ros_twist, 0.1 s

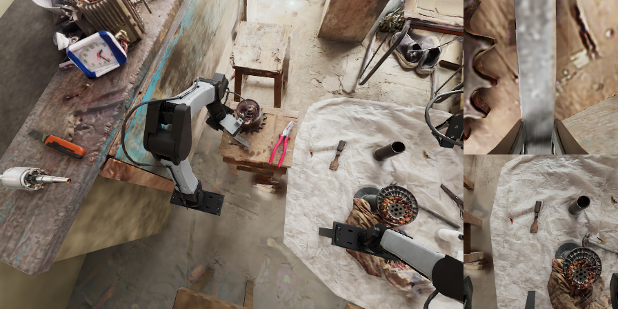R 276 -352 311, 49 -1 -87, 0 -100 2, 98. L 312 268 26, -8 -15 -99, -90 44 1, 21. Camera -16 73 786, 27 17 -95, 23 -97 -11

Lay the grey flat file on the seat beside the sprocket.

right_twist: {linear: {x: 0.000, y: 0.000, z: 0.000}, angular: {x: 0.00, y: 0.00, z: 0.00}}
right_gripper: {position: 0.098}
left_twist: {linear: {x: -0.003, y: 0.000, z: -0.035}, angular: {x: 0.00, y: 0.00, z: 0.00}}
left_gripper: {position: 0.000}
